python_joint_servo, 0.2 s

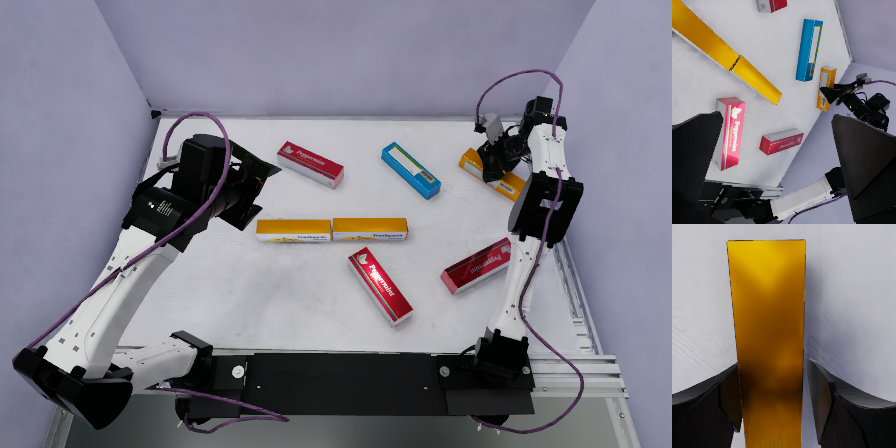R joints -17 150 137 -62 -27 -60, 538 -419 35, 36 37 -86, 73 -68 1, 49. L joints -26 65 76 -51 -7 -79, 286 149 318, 74 -20 -65, 50 -48 72, 86. Camera -160 6 960, 49 1 -87, 0 -100 -1
right.servo_j([-0.302, 2.621, 2.396, -1.083, -0.478, -1.053])
right.gripper.move(0.049)
left.servo_j([-0.453, 1.129, 1.323, -0.883, -0.119, -1.370])
left.gripper.move(0.086)

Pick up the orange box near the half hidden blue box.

right.servo_j([-0.302, 2.636, 2.408, -1.096, -0.474, -1.054])
right.gripper.move(0.036)
